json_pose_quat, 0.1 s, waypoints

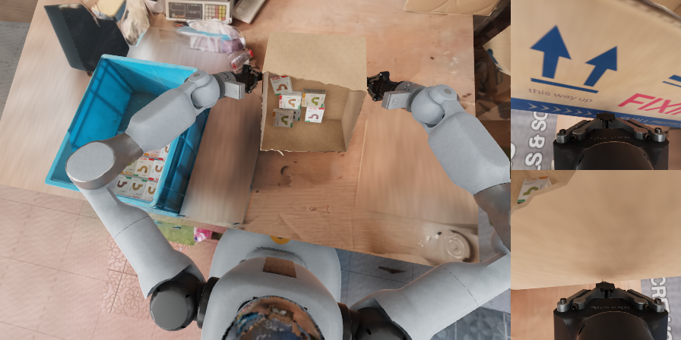R 742 -203 249, 63 48 -61, 66 8 75, 0. L 729 130 245, 64 -51 -57, -67 0 -74, 0. Camera 149 17 1059, 26 11 -96, 16 -98 -7
{"right": {"position": [0.742, -0.203, 0.249], "rotation": [0.127, 0.532, 0.722, 0.423], "gripper": 0.000}, "left": {"position": [0.729, 0.130, 0.245], "rotation": [0.106, -0.545, 0.699, -0.450], "gripper": 0.000}}

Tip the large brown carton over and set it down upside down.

{"right": {"position": [0.696, -0.176, 0.259], "rotation": [0.119, 0.523, 0.728, 0.427]}, "left": {"position": [0.692, 0.107, 0.258], "rotation": [0.110, -0.538, 0.710, -0.442]}}
